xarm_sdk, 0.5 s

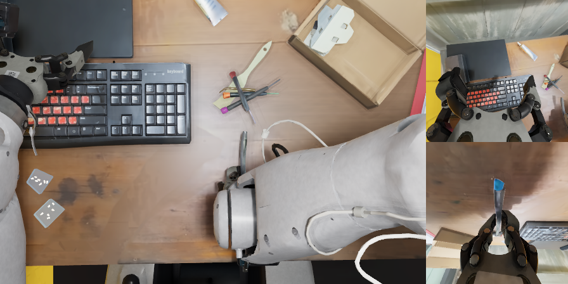R 231 -55 44, 11 0 -99, -5 100 0, 10. L 450 240 207, 78 -14 -61, -16 -99 3, 121. Camera 290 -6 858, 1 1 -100, 1 -100 -1
right.set_servo_cartesian([231.1, -55.0, 43.9, -180.0, 6.2, -177.1])
right.set_gripper_position(72)
left.set_servo_cartesian([449.9, 239.8, 206.9, 177.6, -52.5, -7.2])
left.set_gripper_position(850)

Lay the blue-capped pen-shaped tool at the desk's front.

right.set_servo_cartesian([223.9, -54.9, 25.1, -180.1, 5.8, -176.7])
right.set_gripper_position(0)
